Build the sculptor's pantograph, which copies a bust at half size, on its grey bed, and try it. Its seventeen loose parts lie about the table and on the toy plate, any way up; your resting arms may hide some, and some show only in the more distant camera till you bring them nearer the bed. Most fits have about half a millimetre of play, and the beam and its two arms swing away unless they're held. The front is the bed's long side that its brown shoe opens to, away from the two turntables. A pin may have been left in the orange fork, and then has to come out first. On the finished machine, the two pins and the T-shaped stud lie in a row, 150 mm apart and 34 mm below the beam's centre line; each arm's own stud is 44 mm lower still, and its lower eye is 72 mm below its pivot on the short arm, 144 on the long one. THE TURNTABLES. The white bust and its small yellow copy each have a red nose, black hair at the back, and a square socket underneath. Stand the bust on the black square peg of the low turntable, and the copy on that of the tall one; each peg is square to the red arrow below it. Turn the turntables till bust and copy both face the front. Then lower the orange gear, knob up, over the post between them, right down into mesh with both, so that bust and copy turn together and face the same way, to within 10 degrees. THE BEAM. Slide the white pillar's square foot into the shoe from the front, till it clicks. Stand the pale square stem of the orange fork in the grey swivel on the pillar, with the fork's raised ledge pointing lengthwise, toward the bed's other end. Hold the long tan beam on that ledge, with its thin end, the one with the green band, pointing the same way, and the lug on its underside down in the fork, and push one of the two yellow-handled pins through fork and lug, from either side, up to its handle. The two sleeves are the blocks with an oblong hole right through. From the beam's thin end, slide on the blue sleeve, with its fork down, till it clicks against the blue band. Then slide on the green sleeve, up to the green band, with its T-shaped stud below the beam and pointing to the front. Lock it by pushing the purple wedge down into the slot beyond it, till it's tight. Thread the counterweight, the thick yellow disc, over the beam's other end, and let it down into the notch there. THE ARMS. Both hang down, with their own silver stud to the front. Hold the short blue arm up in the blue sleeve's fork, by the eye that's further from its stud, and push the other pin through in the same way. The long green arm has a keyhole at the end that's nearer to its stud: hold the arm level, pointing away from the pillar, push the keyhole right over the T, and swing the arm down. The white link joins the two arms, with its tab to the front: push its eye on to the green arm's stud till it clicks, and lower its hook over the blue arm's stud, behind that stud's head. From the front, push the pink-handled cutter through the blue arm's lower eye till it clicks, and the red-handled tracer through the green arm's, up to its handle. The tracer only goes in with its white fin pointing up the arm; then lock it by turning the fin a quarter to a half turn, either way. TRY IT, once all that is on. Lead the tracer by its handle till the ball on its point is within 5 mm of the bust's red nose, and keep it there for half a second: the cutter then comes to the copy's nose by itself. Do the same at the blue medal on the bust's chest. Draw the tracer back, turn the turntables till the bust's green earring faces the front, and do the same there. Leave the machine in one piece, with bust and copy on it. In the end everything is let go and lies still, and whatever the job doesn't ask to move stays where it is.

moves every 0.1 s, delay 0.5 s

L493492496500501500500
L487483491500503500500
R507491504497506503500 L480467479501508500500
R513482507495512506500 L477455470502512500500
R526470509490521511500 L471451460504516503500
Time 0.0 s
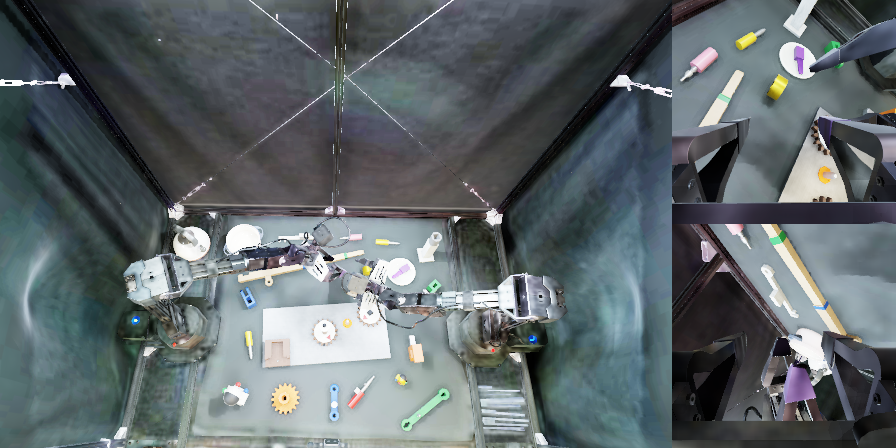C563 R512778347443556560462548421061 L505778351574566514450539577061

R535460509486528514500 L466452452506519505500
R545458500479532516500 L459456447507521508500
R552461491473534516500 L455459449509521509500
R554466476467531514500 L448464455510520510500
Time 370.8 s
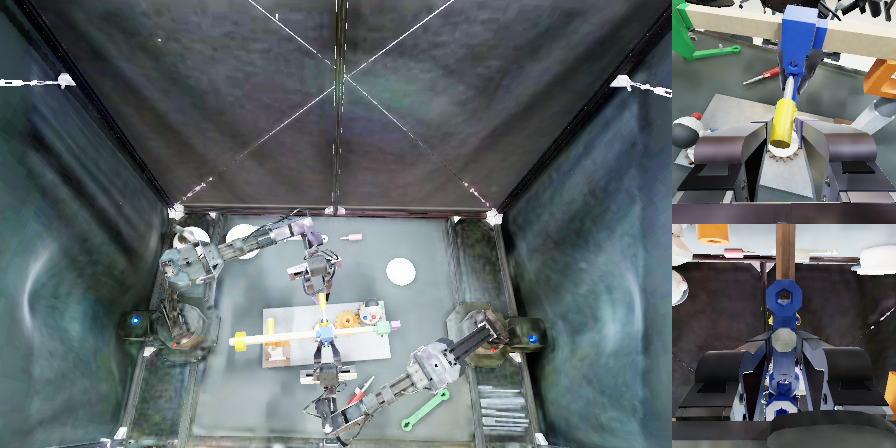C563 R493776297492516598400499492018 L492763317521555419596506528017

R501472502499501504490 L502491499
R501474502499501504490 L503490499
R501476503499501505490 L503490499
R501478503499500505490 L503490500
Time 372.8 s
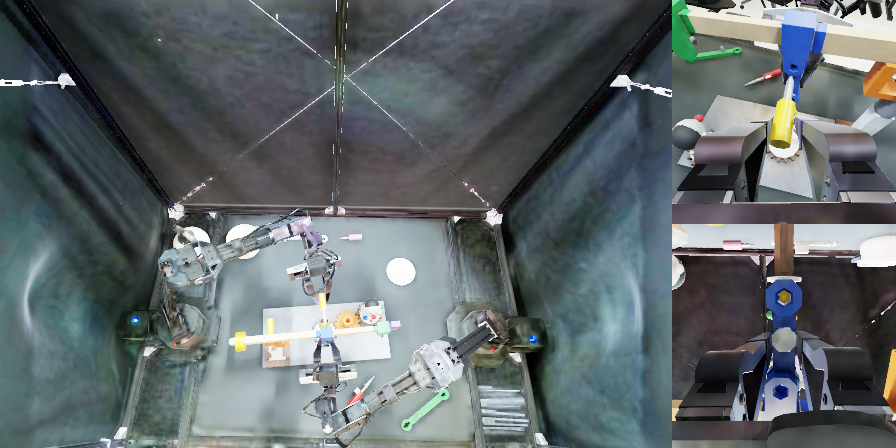C563 R493771297492516598400499492018 L492762317521555420596505529017

R502482503499501504490 L502495500
R502482503499501504490 L501496500
R501482503499500504490 L501496501
R502482503499501504490 L501498500
R502482503499501504490
R502482504499501504490
R502482503499501504490
R502482503499501504490
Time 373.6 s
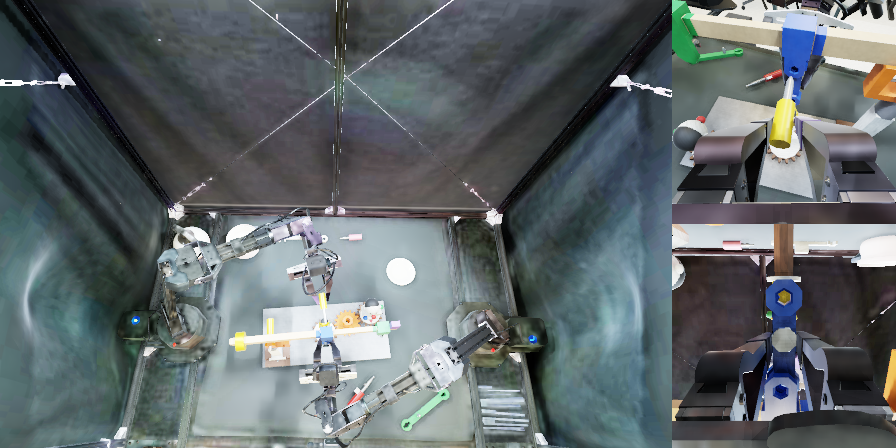C563 R493771297492516598400499492017 L492760317522555420596504529017

R502482503499501504490 L500502500498501499490
R501482503499500504490 L499505500497502499490
R502482503499501504490 L499506500497503499490
R502482503499501504490 L499509502497502499490
R502482503499501504490 L499511504496502500490
R502482503499501504490 L499512504496502500490
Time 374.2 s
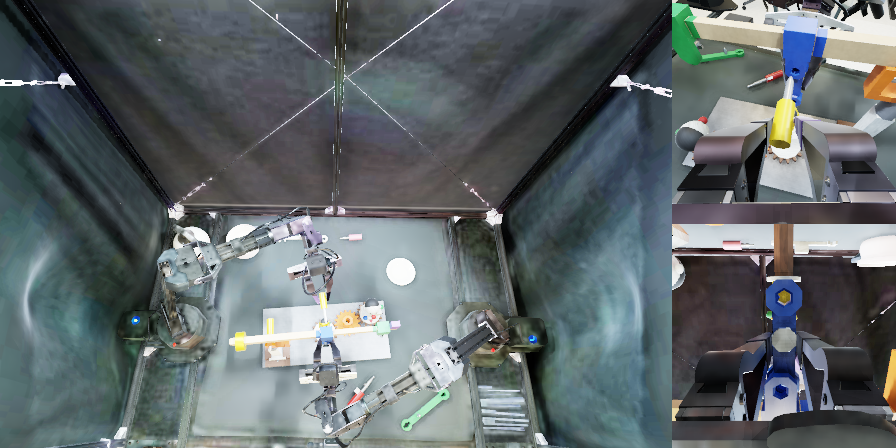C563 R493771297492516598400499492017 L492760317523555420596503529017

R502481503499501504490 L499511505497501501490
R502482503499501504490 L499509505
R502482503499501504490 L499508505
R501482503499500504490 L499508505
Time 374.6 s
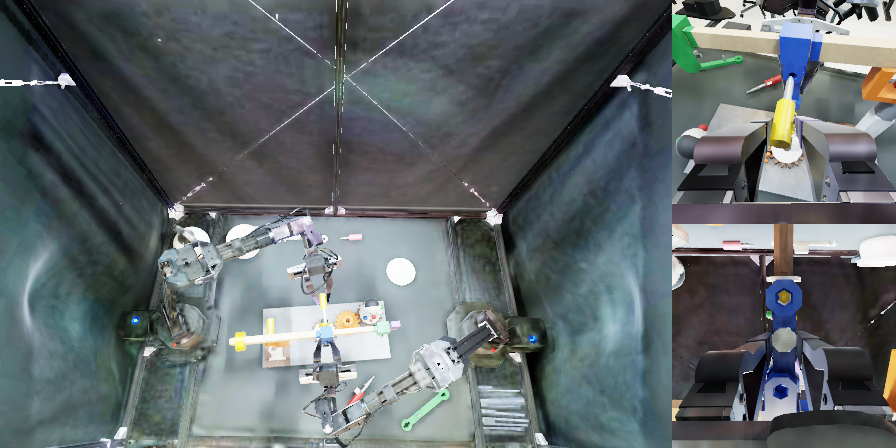C563 R493771297492516598400499492017 L492759316522553418597501526017

R501481503499500505490 L499508504
R502482503499501504490 L499508504
R502481503499501504490 L499508504
R502481503499501504490 L499507505
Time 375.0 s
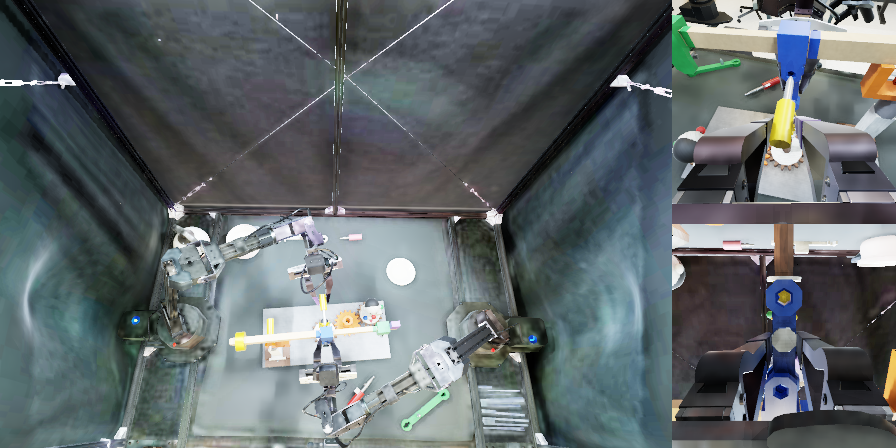C563 R493771297492516598400499492017 L492760316521551416597501524017

R502482503499501504490 L499507504
R502482503499501504490 L499506503
R502482503499501504490 L499506502
R502481503499501505490 L499505502
R501481503499500505490 L499507502
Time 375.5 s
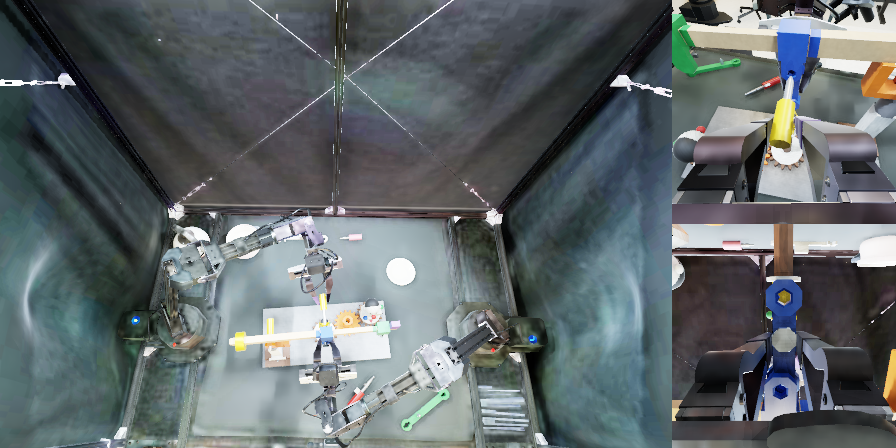C563 R493771297492516598400499492017 L492761316521551416597501524017

R501482503499500504490 L499504501
R502482503499501504490 L499505501
R502482503499501504490 L499504502
R502482503499501504490 L499504501
R502481503499501504490 L499503502
R502482503499501504490 L499504502
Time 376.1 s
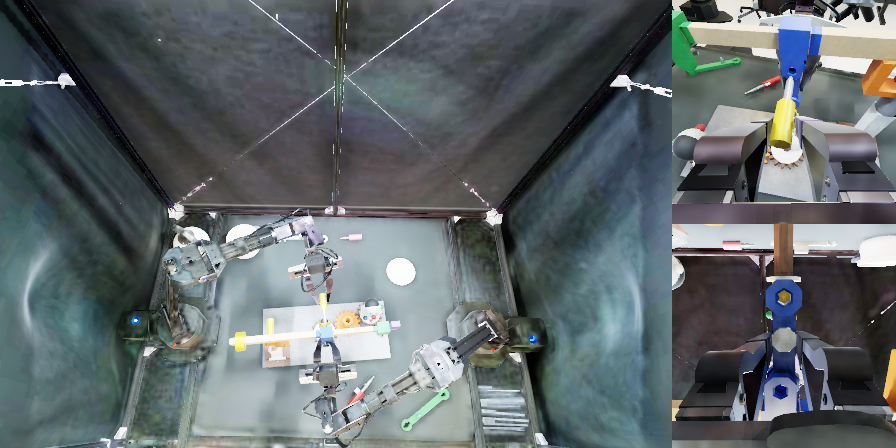C563 R493771297492516598400499492017 L492762317521551416597501524017

R502481503499501505490 L499504502
R502481503499501505490 L499504502
R502482503499501504490 L499504502
R502482502499500504490 L499504502
R502482503499501504490 L499502501
R501481503499501504490 L499502500
R502481503499501504490 L499502500
R502482502499500504490
R501482503499500504490
R502482503499501504490
R502482503499501504490
R502482503499501504490
R502482503499501504490
R502482503499501504490
R502482503499501504490 L501501498501499500490
R502482503499501504490 L501501496502498500490
R502482503499501504490 L501500493
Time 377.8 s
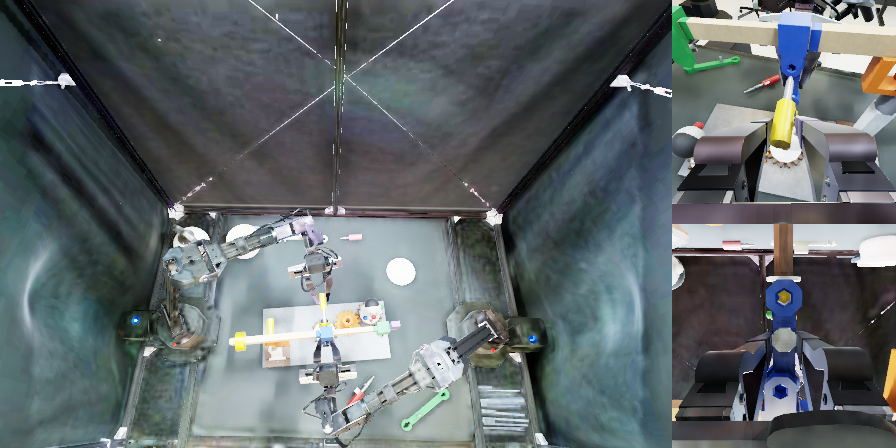C563 R493771297492516598400499492017 L492762317520550416597502525017

R502482503499501504490 L500498491
R502482503499501504490 L500495489
R501482503499500504490 L500494487
R501482503499500504490 L499494490
R502482503499501504490 L499494492
R502482503499501504490 L499494495
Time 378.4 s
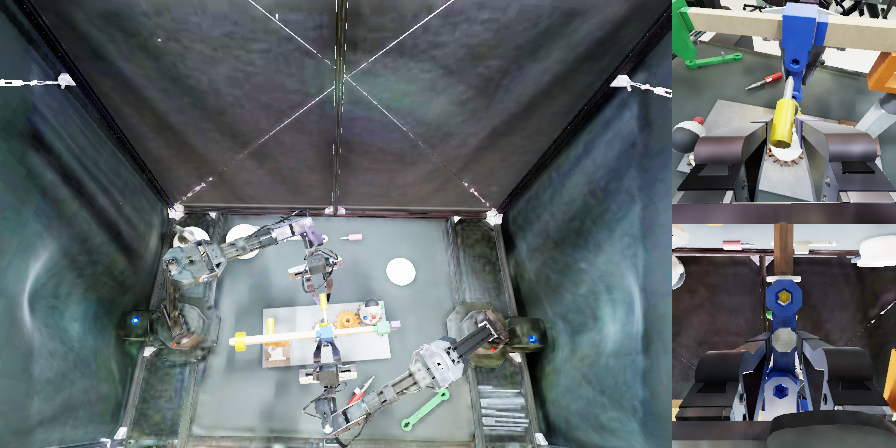C563 R493771297492516598400499492017 L493764317522551417596503527017

R502482503499501504490 L499493495
R502482503499501504490 L499493495
R502482503499501504490 L499493495
R502481503499501505490 L499493495
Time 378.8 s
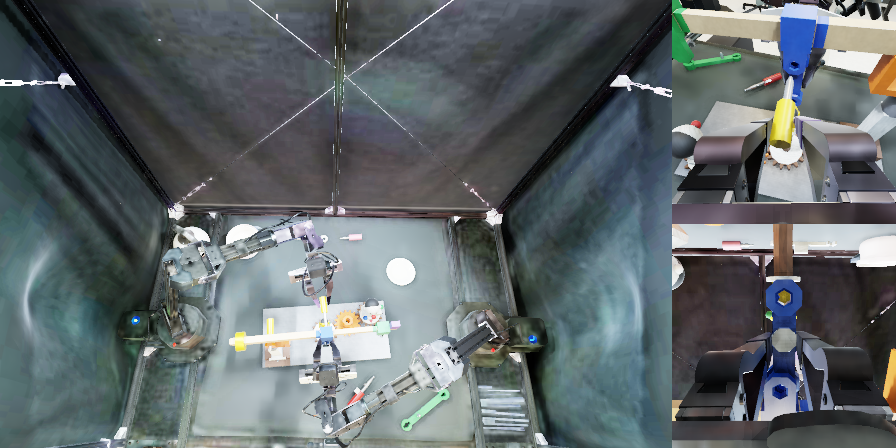C563 R493771297491516598400499492017 L493765315522551417596502527017

R502482503499501504490 L499492495
R502482503499501504490 L500495495
R502482503499501504490 L500498497
R501482504499501504490
R502482503499501504490
R502482503499501504490
R502482503499501504490
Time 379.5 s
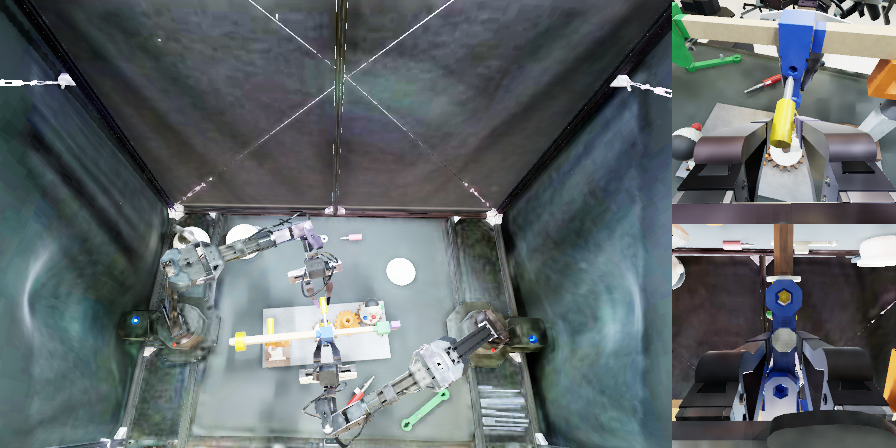C563 R493771297492516598400499492017 L492763314522552417596502527017

R501482503499500504490
R502482503499500504490
R502482503499501504490
R502482503500501504490
R502481503500501504490
R502482503499501504490
R501482503499500504490
R501482503499500504490
R502482503499501504490
R502482503499501504490
R502482503499501504490
R502485503499501504490 L500499499500499500490
R502487503499501504490 L500499498
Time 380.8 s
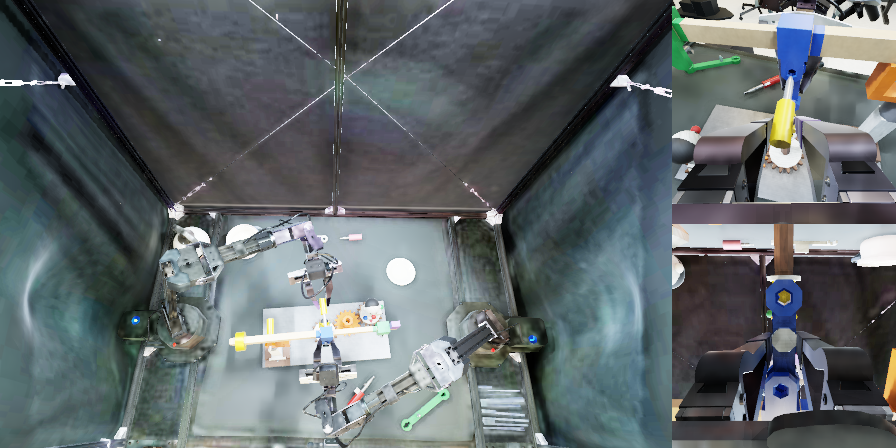C563 R493771297491516598400498492017 L492763314522552417597502526017

R502487503499501504490 L500499496
R502486503499501504490 L500501495
R502487503500501504490 L500502494
R501486503499500504490 L500503494
R501486503499500503490 L500503495
R502486504500501503490 L500502495
R502485503500501503490 L500502493
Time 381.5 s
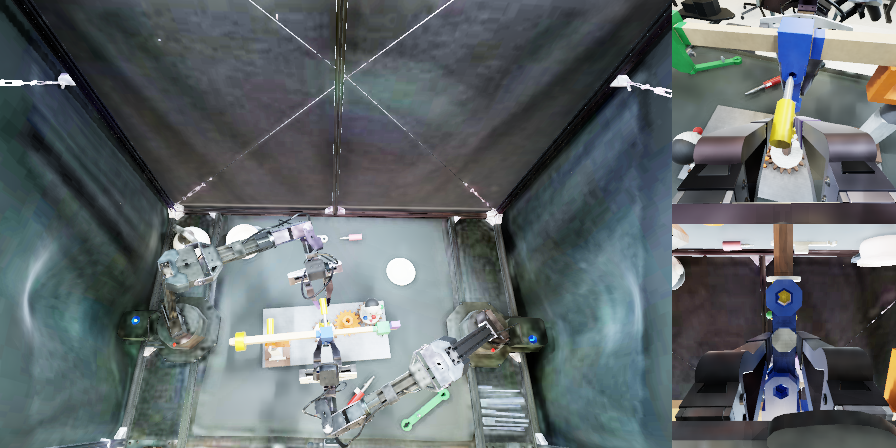C563 R493771297492516598400498492017 L493762313522552418596501527017

R502485503500501504490 L500502494
R502486503500501503490 L500502494
R502485502500501503490 L499502493
R502486503500501503490 L500502493
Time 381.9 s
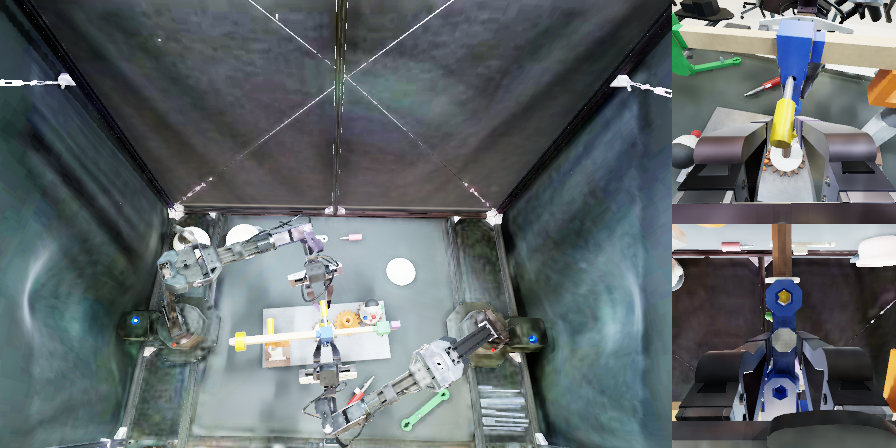C563 R493771297491517598400498492017 L493762312522552418596501527017

R501486503499500503490 L500502492
R501486503499500503490 L500503492
R501485503500500503490 L500503492
R501485503500500503490 L501503492
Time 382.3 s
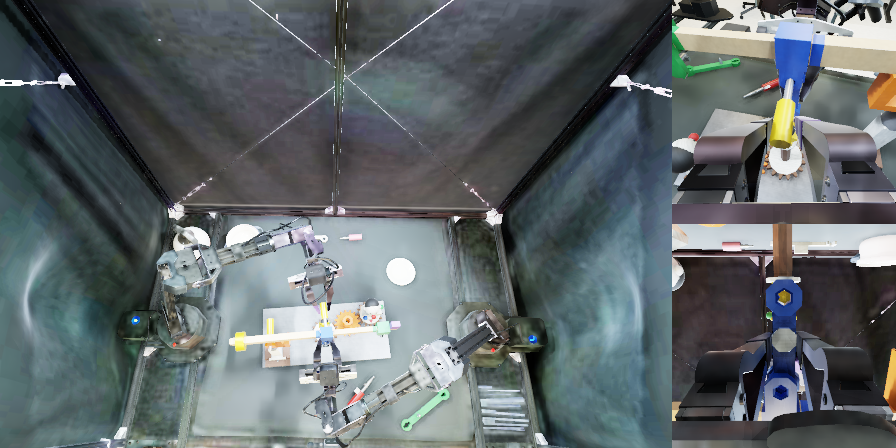C563 R493771297492516598400498492017 L493762310522552418596501527017

R502486503500501503490 L501502493
R502485503500501503490 L501502495
R501485504500500504490 L501502495
R501486504500500503490 L500503495
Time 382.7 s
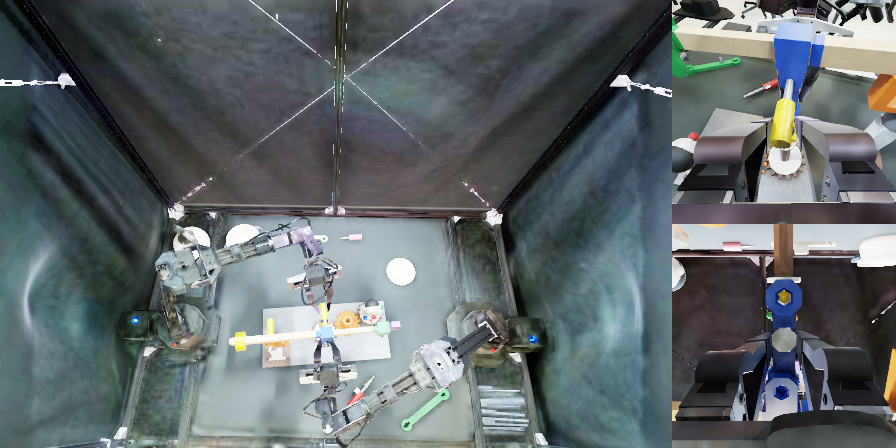C563 R493771297492517598400498492017 L493762310523553418596501528017

R501485503499500504490 L500503495
R501485504499501504490 L500502495
R501484504500501504490 L500503495
R501484504499501504490 L501502495
R501485504499501503490 L500502495
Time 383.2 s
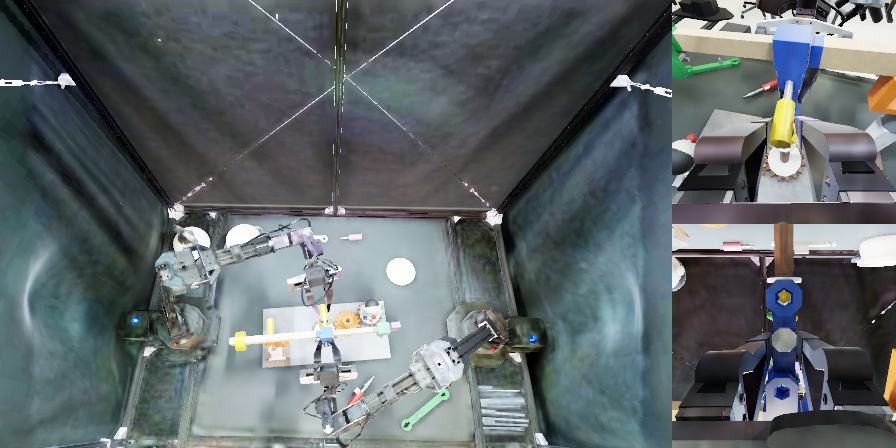C563 R493771297492516598400498492017 L493762309523553418596501527017

R501485504499501503490 L500502495
R501485504499501504490 L500502495
R501485504499501504490 L501502495
R501485504500500503490 L500502495
R501485504499500503490 L501502496
R501485504499501504490 L500503495
R501484504500501504490 L500502495
R501484504499501504490 L501502496
R501485504499500504490 L501501496
R501485504499500504490 L500502496
R501484504500501503490 L501502496
R501485504500501503490 L501501496
R501485503500501503490 L501502496
R501485503499501503490 L501502497
R501485503499501503490 L501501496
R501486503499501503490 L501501498
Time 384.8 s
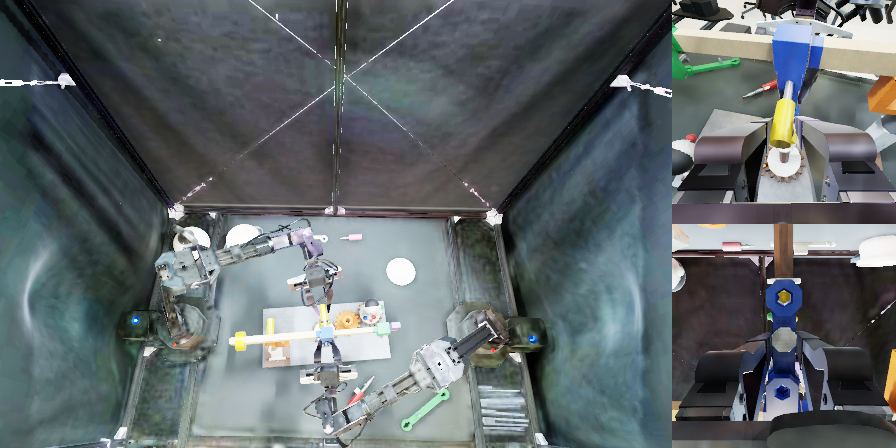C563 R493772297491516598400498492017 L493763309523552418596501527017

R500486503499500504490 L500502498
R500484503499500504490 L500502496498500501490
R501485503499501503490 L501502494
R501485504499501503490 L501502492
R501485504499501503490 L502503490498501501490
R501485504499500504490 L502502489
R500485504499500504490 L502502489498501501490
R500485507499501503490 L502501487497502501490
R500486509499502503490 L502500487497502500490
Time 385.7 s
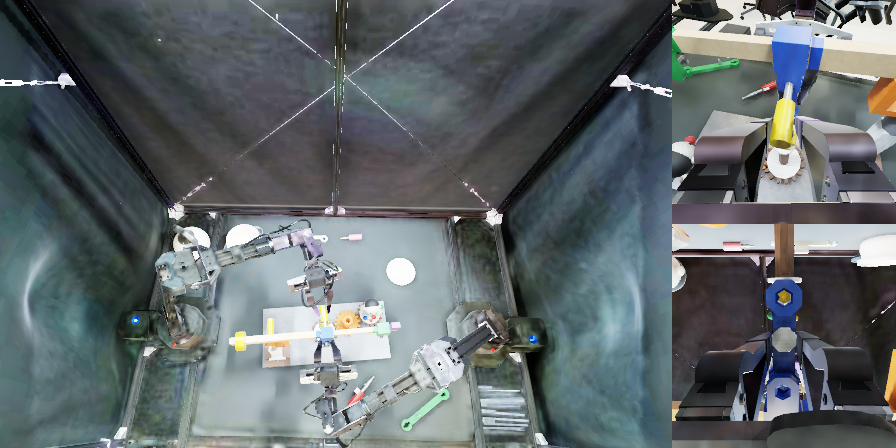C563 R493771297492516598400498492017 L493763308522552418596501527017

R500485511499502503490 L502500489496501500490
R500485513499503503490 L501498488496500500490
R500485514499503503490 L500495487495499499490
R500486515499503503490 L500494488496500498490
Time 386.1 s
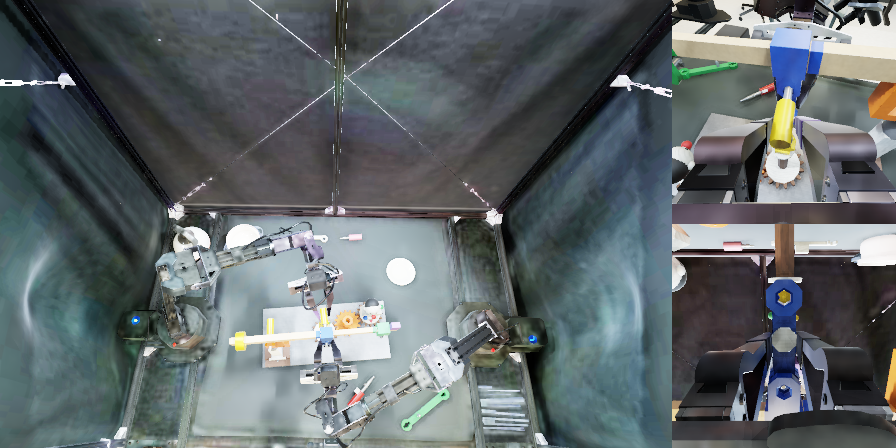C563 R493771297492516598400497492017 L493763306522552417596502526017

R500486514499503503490 L501492489499501498490
R500486515499503503490 L503490487501502497490
R500485515499503503490 L503489487501502497490
R500486515499503503490 L505492486501503498490
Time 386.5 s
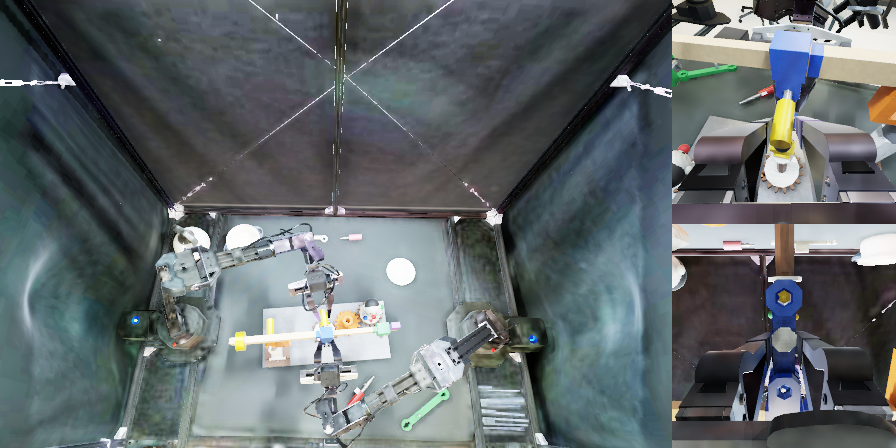C563 R493771297492516598400497492018 L493763305522550416596503527017

R500487515499503503490 L506495485500505499490
R500487514499503503490 L506497486499505499490
R500487515498503503490 L506498485497505499490
R500487514498503503490 L506500484496505500490
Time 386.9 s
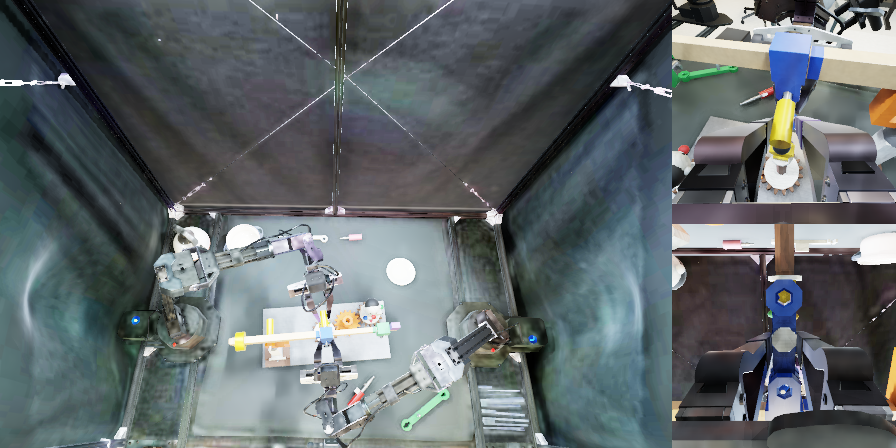C563 R493771297492515598400497492018 L493762305523551417596502528017

R500487514498503503490 L504501484494504500490
R500487515499503503490 L502502484493503500490
R500487514499503503490 L502503484494502500490
R500487514498503503490 L500500486495500500490
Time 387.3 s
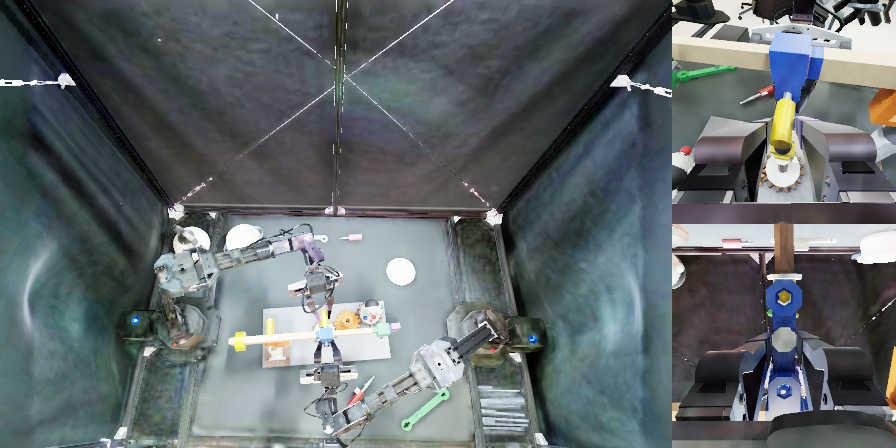C563 R493771297492515598400497492018 L493762305521552417597501525017

R501488513498503503490 L499498489497498499490
R500487513499503503490 L499496489498498499490
R500486514499503503490 L500494488499499499490
R500486514499503503490 L499494485500500499490
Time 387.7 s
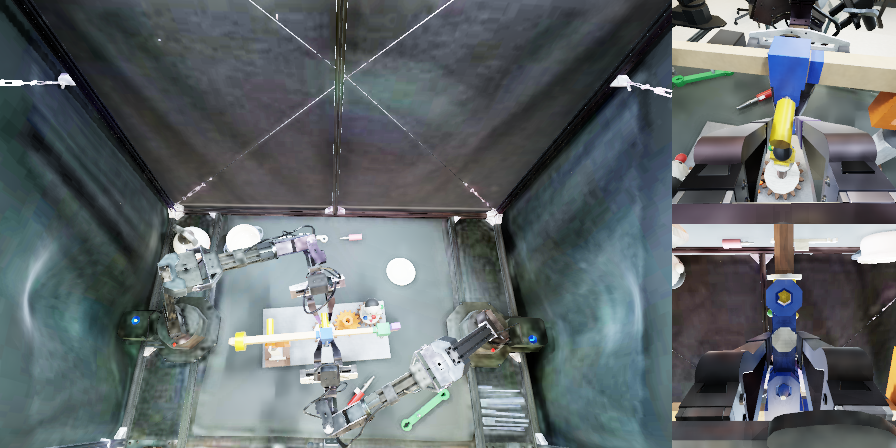C563 R493771297492515598400497492018 L493762303519550415597502523017

R501486514499503503490 L502495486501501499490
R500487514499503503490 L504494488502503499490
R501487511499502503490 L504496490
R501487510499502503490 L505498493499502500490
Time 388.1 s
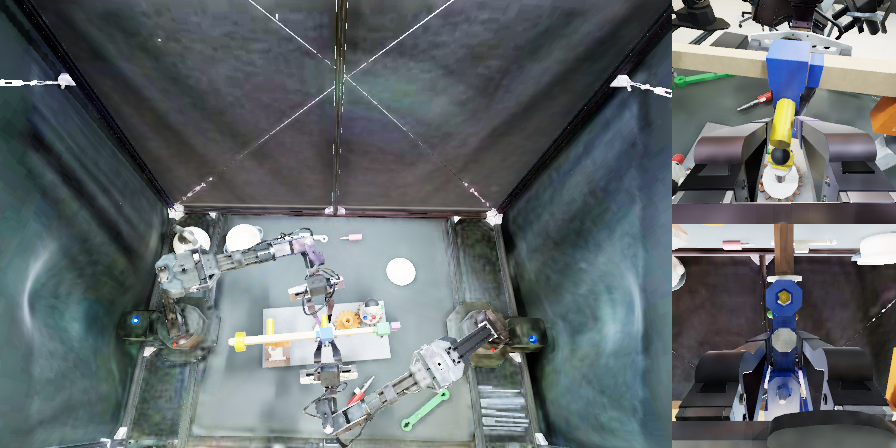C563 R493771297491516598400497492018 L493763302522549416596502527017

R501487509499502503490 L505500495
R501488508498502503490 L505501498
R501487508499502503490 L505500497
R501487508499502503490 L504500496
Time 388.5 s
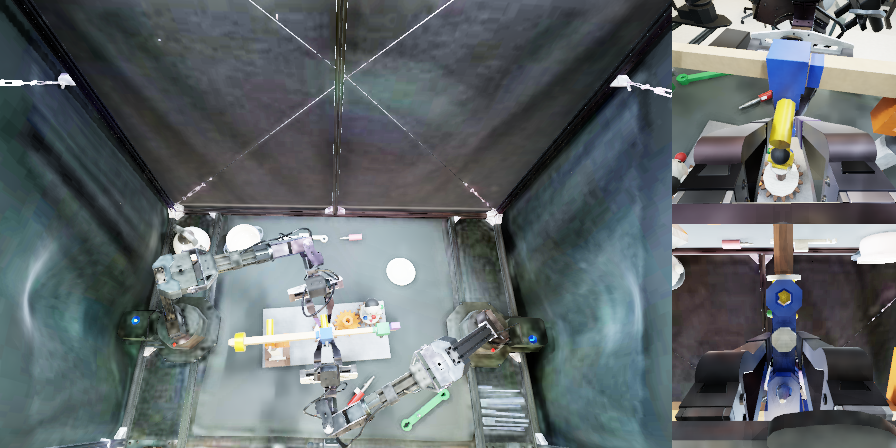C563 R493771297491515598400497492017 L493762302523551417596501527017

R501487508499502503490 L505500496
R501487508499502503490 L505499497
R501487508499502503490 L504500497
R501487508499502503490 L504500496
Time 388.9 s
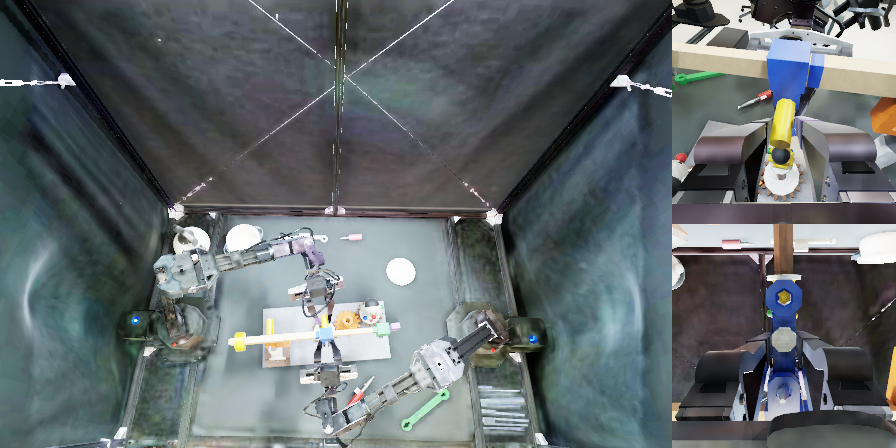C563 R493771297491515598400497492017 L493762302522551417597502526017

R501487507499501503490 L504500497
R500487508499501503490 L504500497
R501487508499502503490 L504500496
R501487508498502503490 L505500497
R501487508499502503490 L504500496
R501487508499502503490 L504499497
R501486508499501503490 L504500497
R500486508499501503490 L503499497
R500487508499501503490 L503500497
R500487508499501503490 L504499497
R500487508499501503490 L504499497
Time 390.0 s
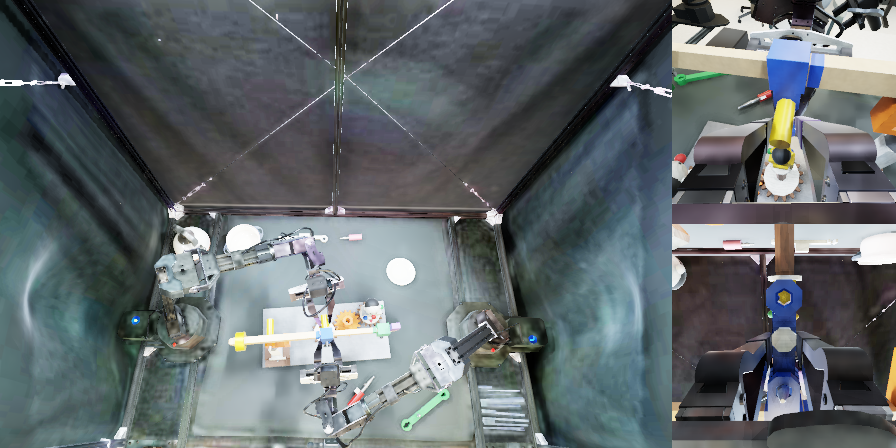C563 R493771297492516598400497492017 L494762302521551416597502526017

R500486508499501503490 L504499497
R500487508499501503490 L503500497
R500486508499502503490 L504499497
R500486509499502503490 L503499497
R500486508499501503490 L503499497
R500487508499501503490 L503500496
R500486509499502503490 L503499497
R500487508499501503490 L503499497
R500487506499501503490 L500501501499498500490
R501487502499501503490 L497502506499495499490
R501486503499502503528 L497502506499495499490
R500486503499501503528 L497501505499497500490
R500487503499501503521 L498502505
R501489503 L498501504
R500488503 L498502504
R501489503 L498502505
R501489503 L498502505
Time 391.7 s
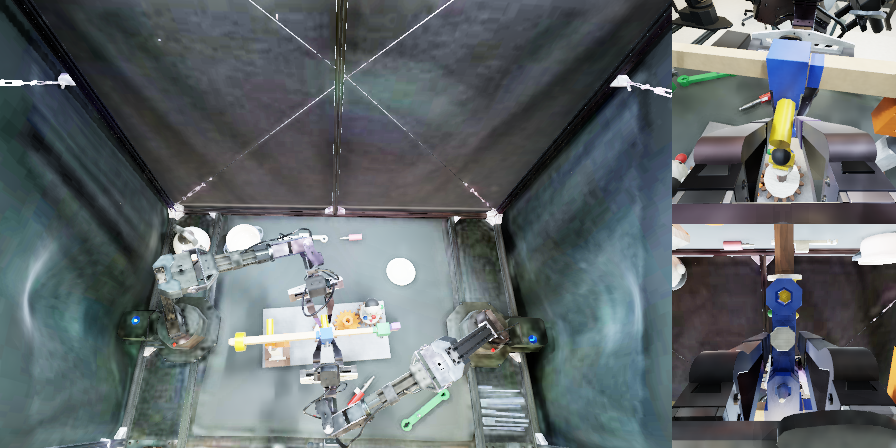C563 R493771297492516598400497492040 L493762302524550416596501528017

R501487494 L498502505
R502485485 L498502505
R504485476 L498502505
R506486469499499501500 L498502504
R513488461494494491500 L498502503
R519491459489490481500 L498502503
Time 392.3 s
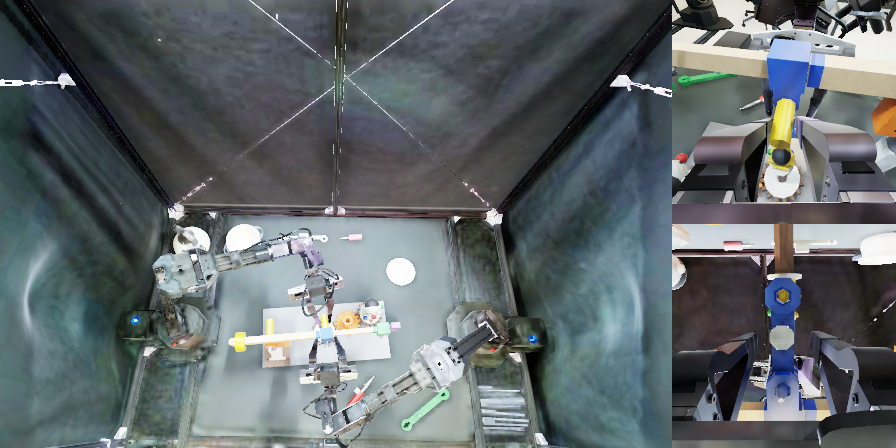C563 R493770297492517598400497493043 L493762302524549416596501528017

R524494460484484473495 L498502504
R527492463480480468495 L498502504
R530495468479477466500 L498502504
R532498471479476466500 L498502504
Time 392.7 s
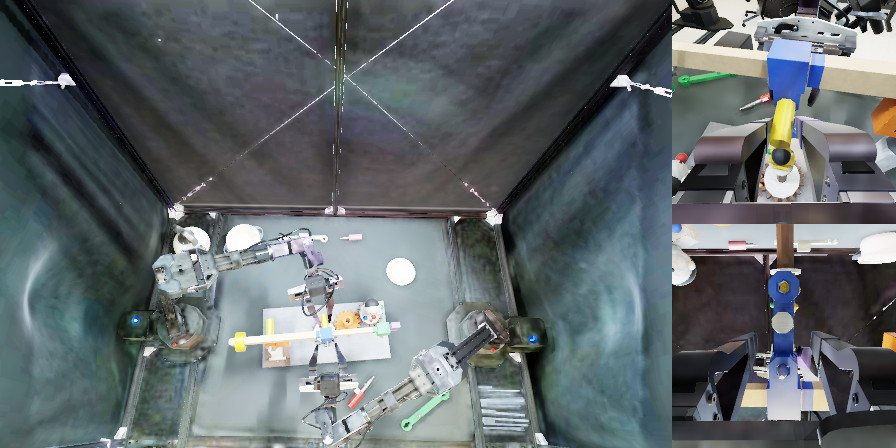C563 R495770288493518598400502492043 L493762302524549416596501528017

R537501472479474468500 L498503504
R540503473478472468500 L498502503
R544505473478470470500 L498502503
R547507471477469472500 L498503504
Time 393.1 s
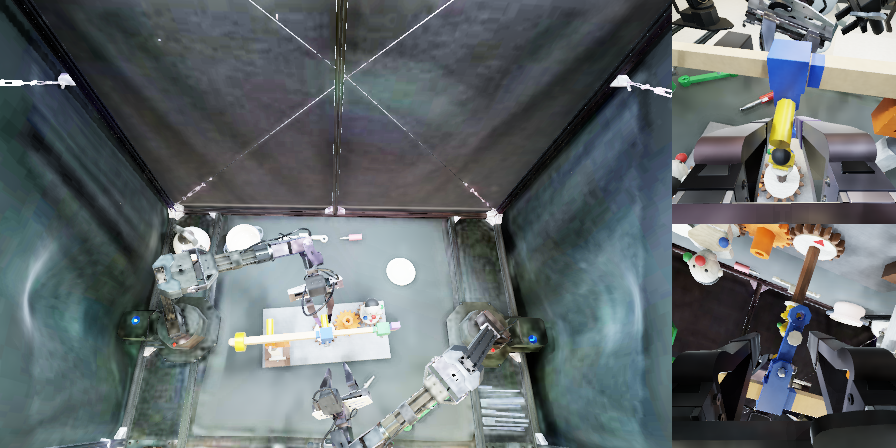C563 R501773276486539591411535471039 L493762302524549416596501528017

R552509471476468474500 L498503504
R556510471475467475500 L498502504
R562513472474466477500 L498503504
R566515472473466479500 L498502503
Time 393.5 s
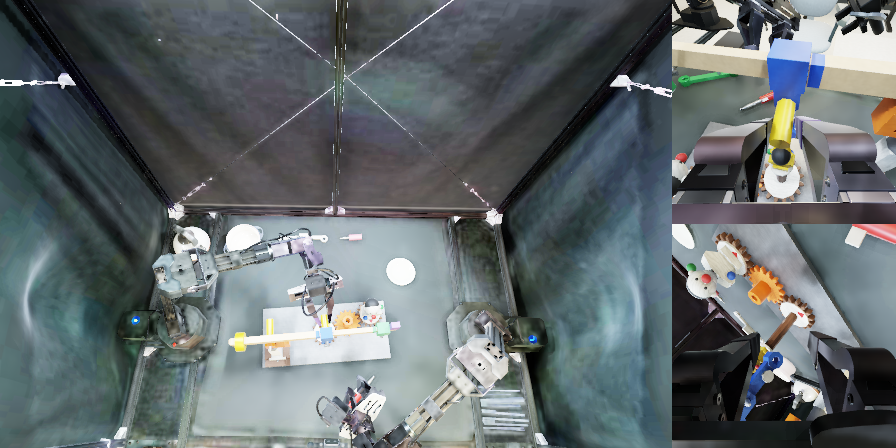C563 R515780265483570569455557431039 L493762302524549416596501528017

R565519474473468483500 L498502503
R564522477473471486500 L498503503
R551525482478479491500 L498502504
R539526488483485495500 L498503504
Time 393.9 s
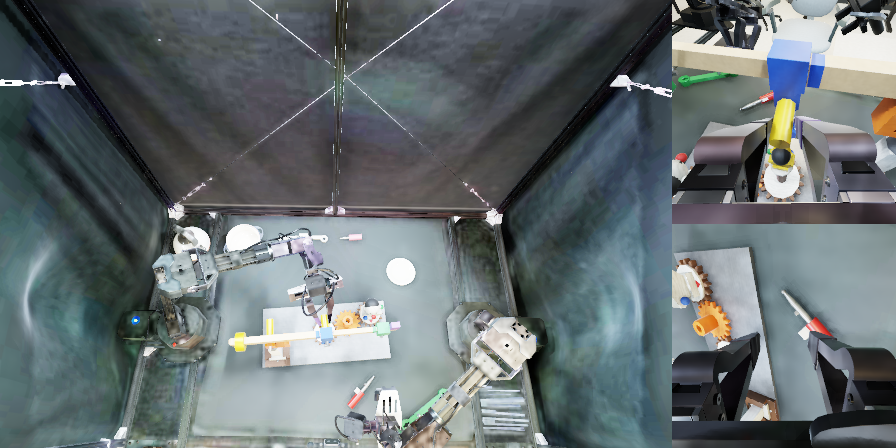C563 R534787255489591540508541409039 L493762302524549416596501528017

R525523492489492497500 L498502504
R515519496494496499500 L498502503
R508510497497498500500 L498502504
R505504498 L498502504
